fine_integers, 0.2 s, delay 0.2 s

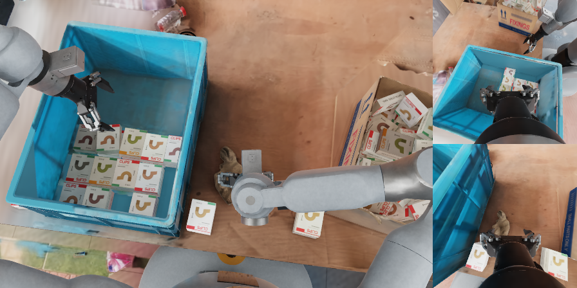R 385 -10 116, 40 6 -91, 14 -99 -1, 102. L 454 326 312, 8 -38 -92, -98 -21 0, 102. Camera 82 34 1177, 34 4 -94, 11 -99 0
38510,-1008,11614,-30323,-2044,-6461,10180,45380,32575,31219,22235,-17985,4476,10180

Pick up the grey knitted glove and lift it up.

37794,231,10094,-30445,-1805,-6131,10180,45362,32485,31244,22203,-17934,4542,10180
